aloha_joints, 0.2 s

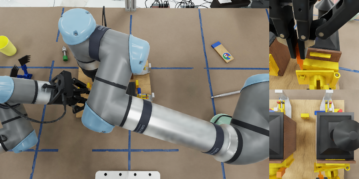R joints 30 -23 80 -107 110 155, 439 103 198, 0 1 -100, -100 -6 0, 10. L joints -32 -106 -95 -160 -112 -9, 400 142 132, 15 -70 -70, -98 -21 1, 32. Camera 187 -18 796, 35 -1 -94, 0 -100 1
[-0.564, -1.857, -1.665, -2.789, -1.962, -0.155, 0.37, 0.516, -0.401, 1.400, -1.867, 1.925, 2.705, 0.12]

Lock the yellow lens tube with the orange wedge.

[-0.592, -1.885, -1.627, -2.807, -2.041, -0.109, 0.00, 0.516, -0.401, 1.400, -1.867, 1.925, 2.705, 0.00]
